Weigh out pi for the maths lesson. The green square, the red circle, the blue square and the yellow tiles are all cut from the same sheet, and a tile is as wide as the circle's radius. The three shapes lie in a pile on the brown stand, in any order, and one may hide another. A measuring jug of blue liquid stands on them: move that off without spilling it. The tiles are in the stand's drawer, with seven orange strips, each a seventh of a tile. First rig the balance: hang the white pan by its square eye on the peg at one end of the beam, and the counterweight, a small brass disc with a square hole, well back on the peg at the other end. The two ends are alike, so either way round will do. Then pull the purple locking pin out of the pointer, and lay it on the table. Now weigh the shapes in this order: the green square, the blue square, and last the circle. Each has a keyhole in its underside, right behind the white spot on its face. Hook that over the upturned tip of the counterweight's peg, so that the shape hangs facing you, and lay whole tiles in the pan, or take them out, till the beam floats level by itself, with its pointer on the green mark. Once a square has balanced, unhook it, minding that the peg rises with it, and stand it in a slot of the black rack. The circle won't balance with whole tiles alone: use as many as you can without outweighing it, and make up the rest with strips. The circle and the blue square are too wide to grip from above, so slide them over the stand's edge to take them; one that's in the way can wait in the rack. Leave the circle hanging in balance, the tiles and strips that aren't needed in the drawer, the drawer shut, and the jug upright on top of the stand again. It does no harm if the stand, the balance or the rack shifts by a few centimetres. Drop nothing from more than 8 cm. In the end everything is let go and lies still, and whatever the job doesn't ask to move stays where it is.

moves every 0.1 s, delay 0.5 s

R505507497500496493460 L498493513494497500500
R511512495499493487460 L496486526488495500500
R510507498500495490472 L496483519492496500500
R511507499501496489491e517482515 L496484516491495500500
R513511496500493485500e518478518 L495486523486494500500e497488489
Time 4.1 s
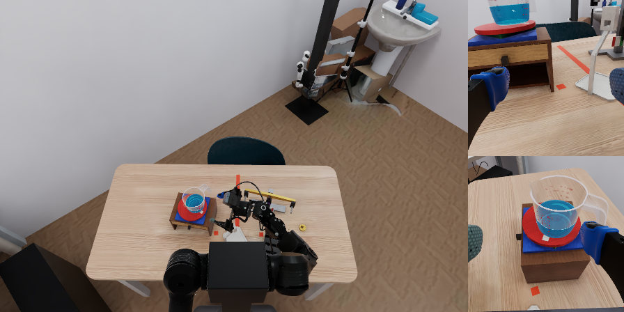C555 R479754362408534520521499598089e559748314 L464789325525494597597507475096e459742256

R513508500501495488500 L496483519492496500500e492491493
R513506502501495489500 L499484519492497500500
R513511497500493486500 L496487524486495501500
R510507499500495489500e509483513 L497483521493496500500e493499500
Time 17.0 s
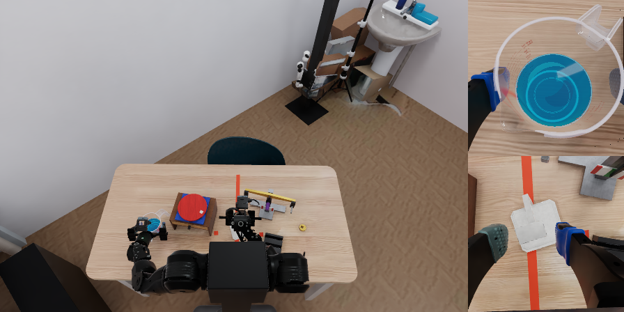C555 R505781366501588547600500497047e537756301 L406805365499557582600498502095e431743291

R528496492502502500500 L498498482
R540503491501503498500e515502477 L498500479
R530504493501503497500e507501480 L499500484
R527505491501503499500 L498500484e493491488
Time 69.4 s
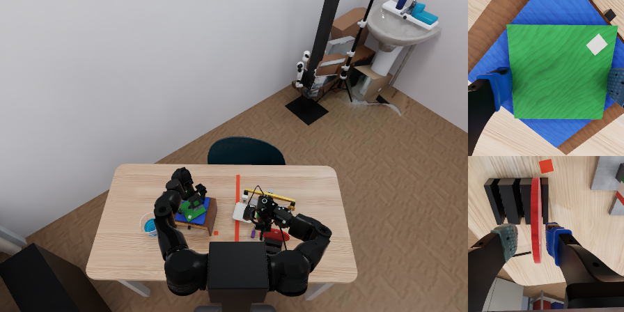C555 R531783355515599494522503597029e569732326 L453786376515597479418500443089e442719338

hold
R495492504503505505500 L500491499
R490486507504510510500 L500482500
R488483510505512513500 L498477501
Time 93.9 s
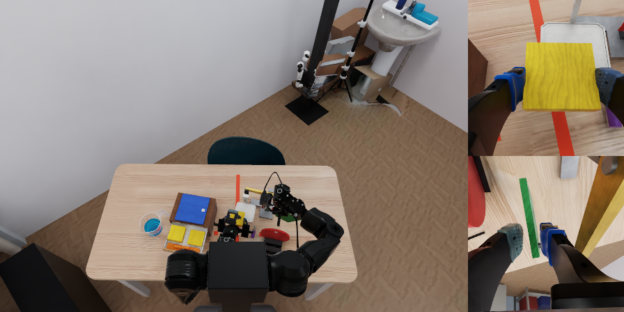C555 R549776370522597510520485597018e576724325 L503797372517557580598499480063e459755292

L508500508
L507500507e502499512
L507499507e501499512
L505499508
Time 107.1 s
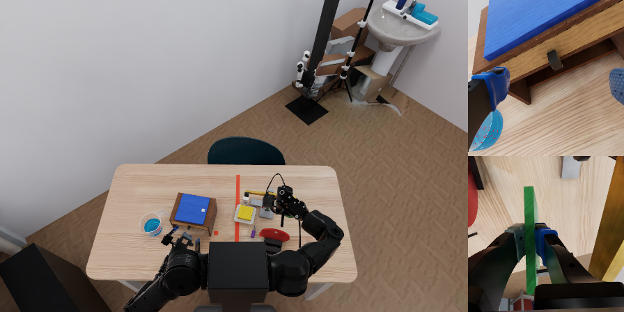C555 R552780371520597511517486598008e576725323 L448794353517537591580549465095e429736272

L497501499507507517500
L498501499506508516500
L498501502506508516500e504504499
L497501504507507517500e506506499
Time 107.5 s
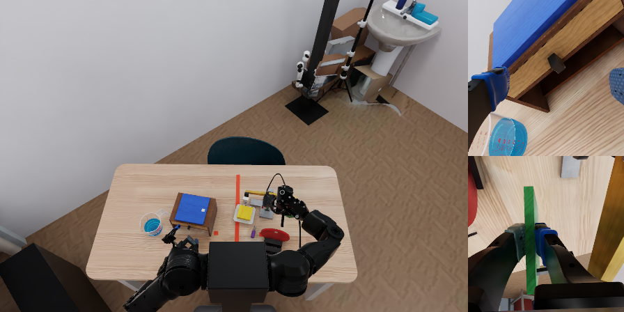C555 R552780371521597511517485597008e576725323 L448794353519531593562570464095e429737274

L497500505508506515500
L499501504507507515500
L498501506507507516500
L498501506507508516500e506506501
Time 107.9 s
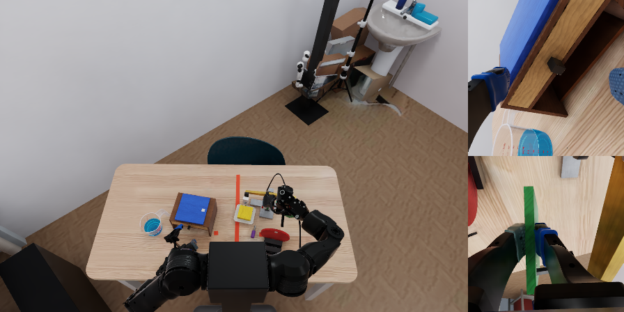C555 R552780371520597511517485597008e576725323 L449794353525527593539585465095e429737275

L498500506507508516500e508507500
L497500506508506515500
L498500503505503509500
L497500502
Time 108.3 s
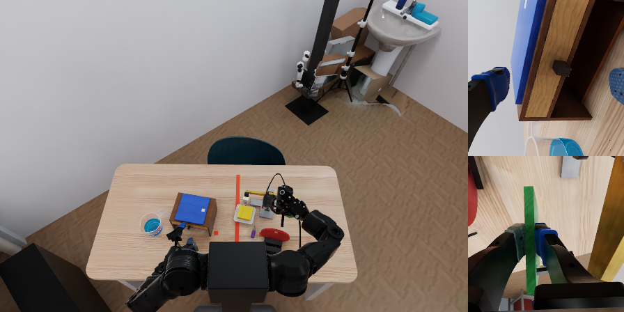C555 R552780371520597511517485597008e576725323 L449794355530523593512596473095e430739276

hold
hold
hold
L501501509
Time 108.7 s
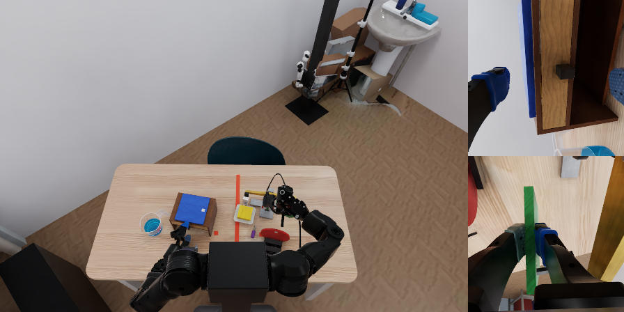C555 R552780371520597511517485597008e576725323 L448794357534521592494598480095e431741277

R499500499 L504501518
R499500498 L506499525
R500500497 L507499525
R500501497 L506499523500500499500e512512513
R500501497 L505500520e513511511
R500501497 L503499517
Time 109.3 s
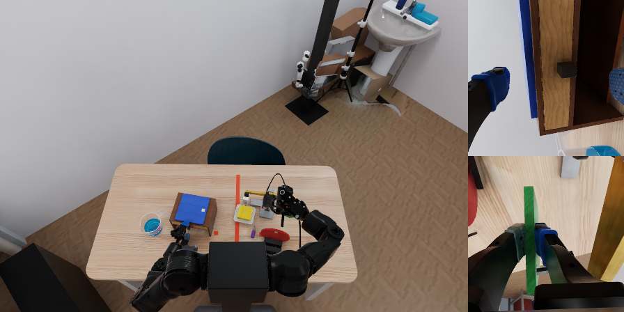C555 R552780371520597511517485598008e577725323 L449794361533521592493598480095e433742280

R500501497 L502503510
R500501496 L501506504
R500502497 L500506501
R500502497 L501505500
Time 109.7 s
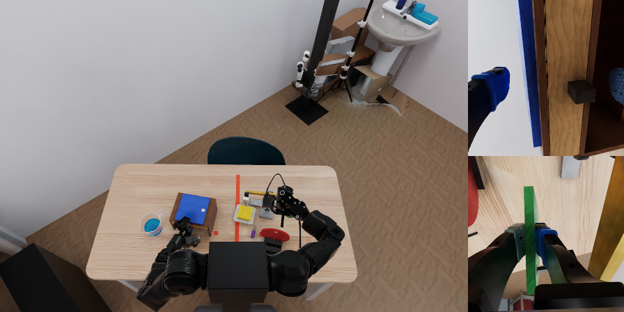C555 R552779370520597512517485597008e577725323 L451794369534521592493598480095e435745284

R499502496 L501506500
R500502496 L501506499e508505501
R500503496 L501506499e510506502
R500503496 L499507500
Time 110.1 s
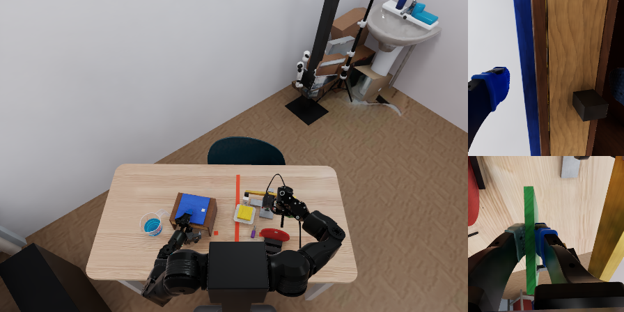C555 R552779370520597512517484597008e577725322 L451796371533521592494598480095e438747287

R500502497 L500507499
R500502497 L500504500
R500502498 L500504499
R500502498 L500504498
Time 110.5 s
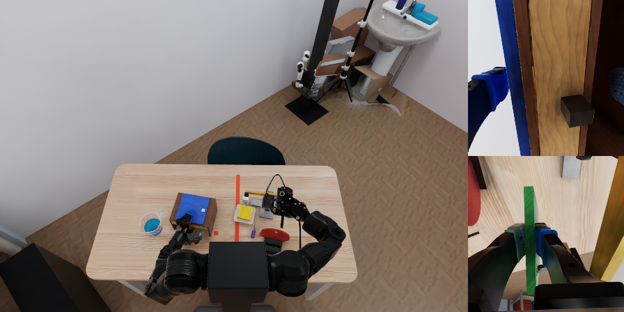C555 R551779369520597512517484597008e577725322 L451797372534520592493598481095e439748288

R500502498 L499504498
L499504498
L499504498
L500503498
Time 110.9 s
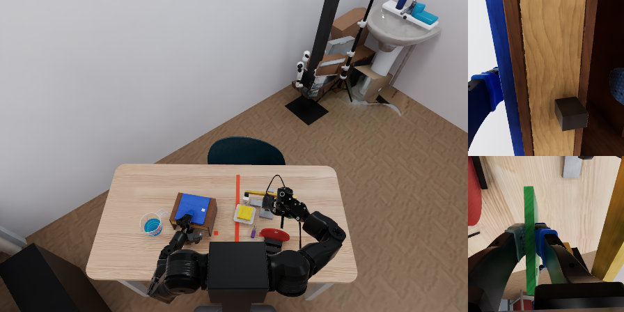C555 R551779369520597512517484597008e577725322 L451798372534519592494598482096e441749288

L500503498
L500502499
hold
R498500489 L497502493
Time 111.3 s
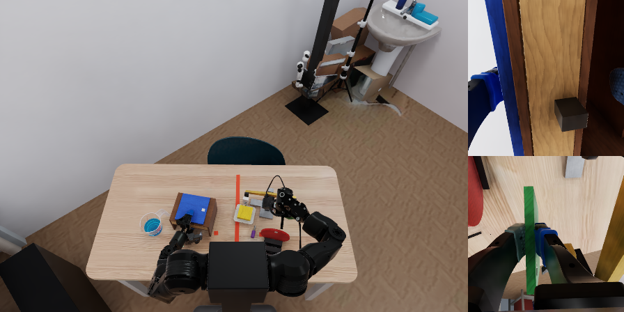C555 R551780368520597512517485597008e578725321 L451798372534519592494598482096e441749288

R495501478 L495502486
R491487481499499505493 L495502482
R488474490500499510493 L495503482
R488465499503499512493 L495503483
R495475503503500507493 L496503488e504501490
R495475500503500507493 L496503487e505501489
R489470494503500511493 L496503484500499499500
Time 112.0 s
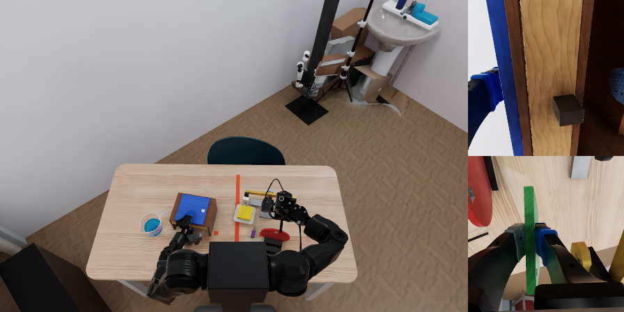C555 R548777361515598509517488598008e580724319 L451798369533519592495598482096e441749286

R489469495504499512493e511482491 L497503484
R492480485504500513493e515481479 L498503487
R494487474504500516493 L498503490
R499494478501500510493 L499503492
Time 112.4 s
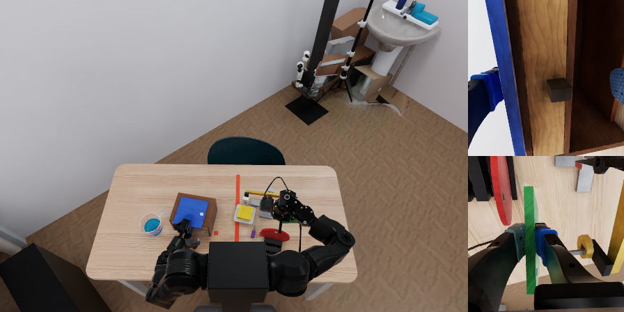C555 R544767359501599510519490598008e584720316 L449798365533519592494598482097e441748283

R504505475500501509493 L499503493e506501494
R499510471501500515493 L499502492e507502493
R504511473499500509493 L500503493
R509522482498501505493 L500495493
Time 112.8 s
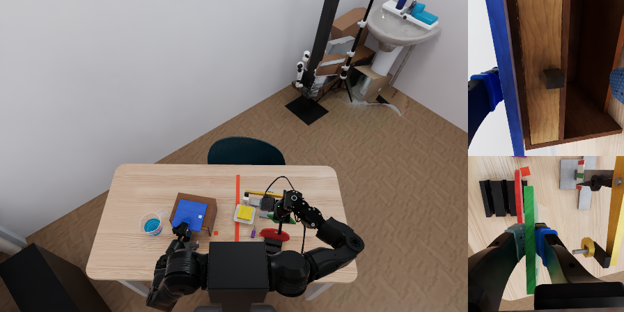C555 R538760354481597515519489597008e587715310 L448798363533518593495598482097e442749281

R506531489500500508493 L500487493
R506531488497500507493 L500485494500500501500
R509533491497501506493 L489483498507499500472
R507534497499500507493 L482484499512500498472
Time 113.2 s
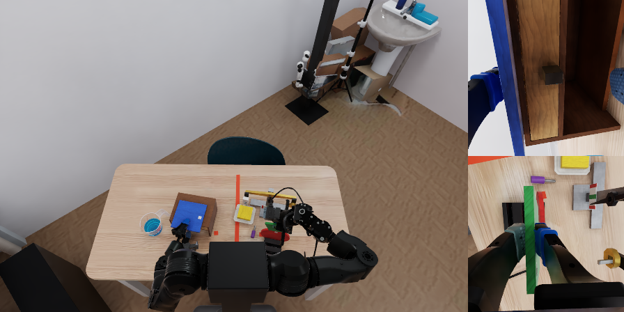C555 R539761345466593516521490597008e591710300 L448798362533518593495598482097e443749279

R508533496498500506493 L479488500511499498485
R503527497499500506493 L481487504510499498500e506505508
R502523498499500505492 L485486505510499498500e508506509
R501520498499500504493 L488487505510498498500
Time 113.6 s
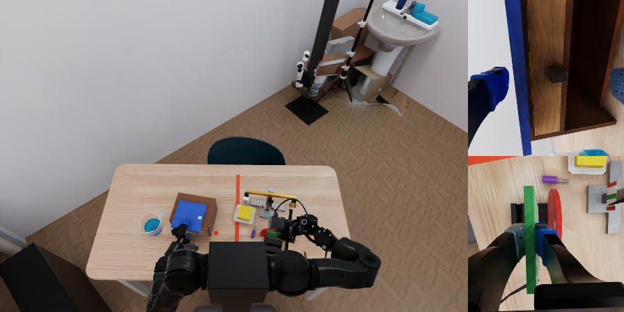C555 R541774342455588517521492598008e592709297 L447795359533518593497598482078e442748277

R501516499499500503493e497514500 L492490504508499499500
R500513499500499503493e497513499 L491490504507499500500
R499511497499500504492 L493490504506500500500
R499512494498500502493 L494490504506500500500e507505506
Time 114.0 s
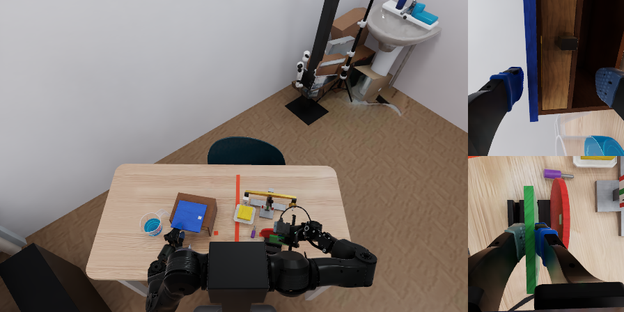C555 R543782342449585517521494598008e591712298 L440793358532509594500600490069e442748278

R499507498 L494490504506499501500e509505505
R499503500 L496490504505498501460
R499501500 L500491503503500501460
L499489502503501502473
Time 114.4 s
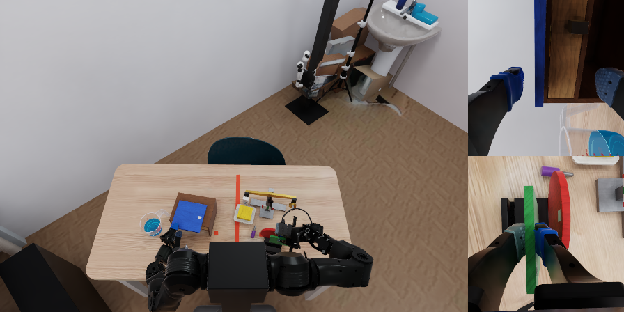C555 R544787342446583517521494598008e590715298 L438792358531504595503600495069e444749280

L499490500503501502493
L498492499503500502500e506502498
L498494500502500502500e506502499
L500494501503499501500
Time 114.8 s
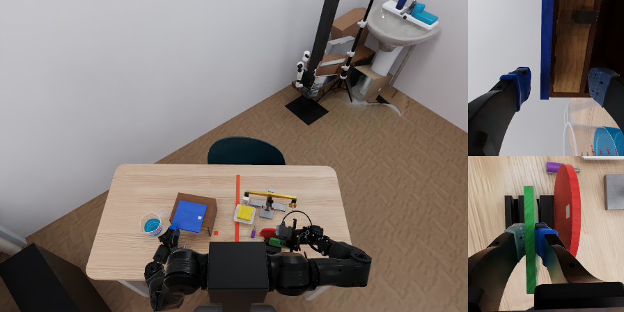C555 R544789342446583516521494598008e590716298 L436789359531501595503600498033e445750281

L501494502503500501500
L500495501503500502500
L499495501503500502500
L499496500
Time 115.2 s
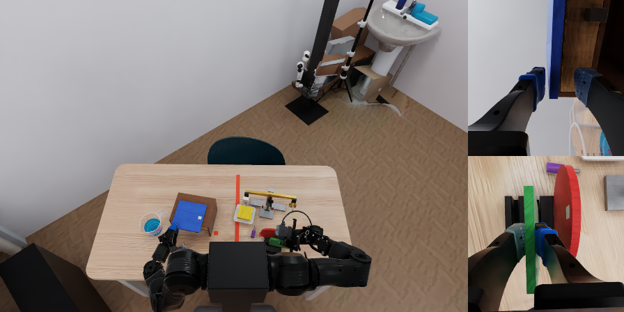C555 R544789342446582516521495598008e590717298 L436789359531502595502600497029e446750280

L499498500
hold
hold
hold
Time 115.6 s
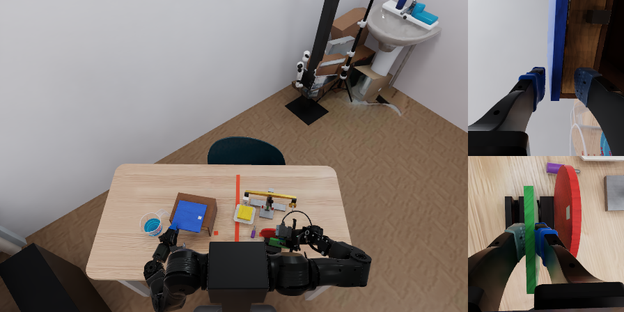C555 R544789342446582516521495598008e590717298 L436788359531501595502600499029e447751280

R497503502 L499498505500501500500
R494505504 L497498509500502500500
R492506504 L497498508
R492506505 L499498506
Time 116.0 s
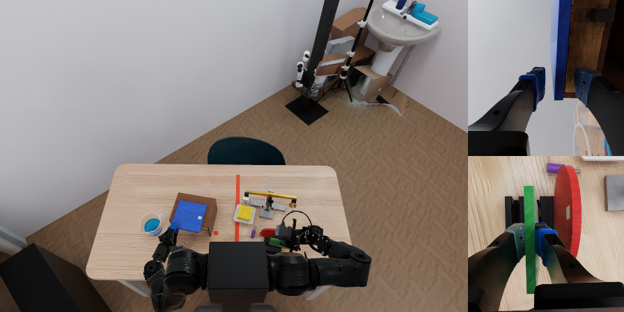C555 R544789342445582516521495598008e590717299 L436787359531500595501600500029e446751281

R495509504 L501499502500501500471
R497510502 L501500501500501500471e506503505
R499510501 L501500501500501500485e508504505
R499506500 L500500503500499499493
R500506500 L501500502500500499493
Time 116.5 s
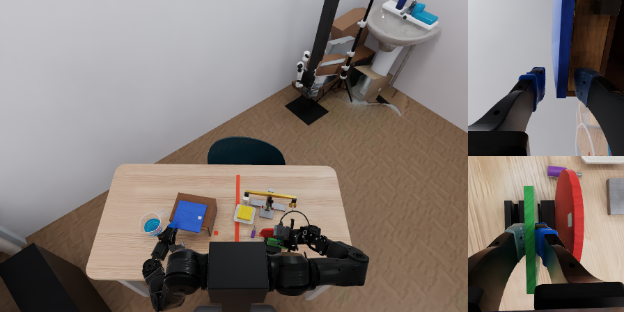C555 R541792343445582516521495598008e589720300 L435787361532500595501600500023e446751282

R500506500 L501500501500501500493
R499507500
R499508500
R499506500
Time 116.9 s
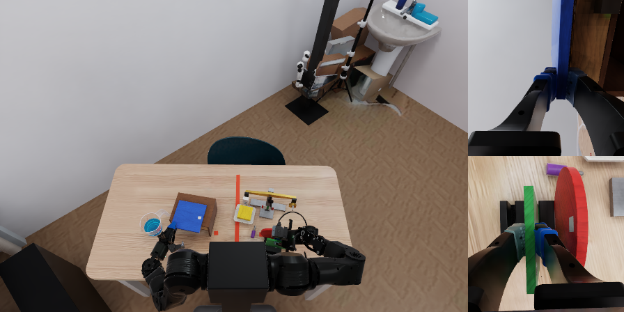C555 R541795343446582516521495598008e588722301 L435787361532500595500600499008e447751283

R500503500 Le507503503
Le506503503
hold
hold
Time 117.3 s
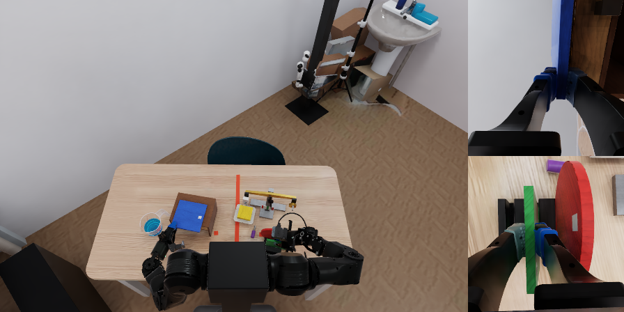C555 R541798343446582516521495598008e587723301 L435787361533500594500600499008e448752284

hold
hold
R500500500500500500514 L499491497
R500500500500500500512 L499482495
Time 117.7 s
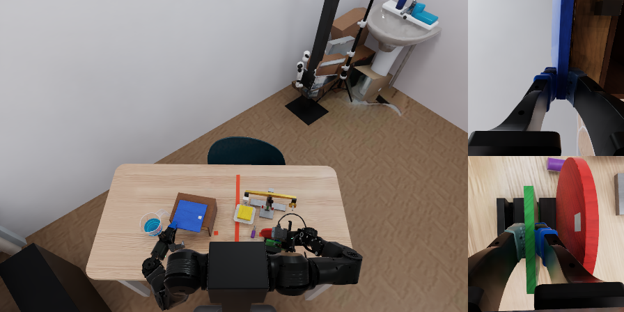C555 R541798343445582516521495598008e587724302 L435787361533500594501600500008e449752283

R500500500500500500509 L498478492
L499481489
R504494499 L508483492503499493493
R508487498 L517484495506499485493
R512482498 L523487497507500481493
R514482498 L523486498507500482493
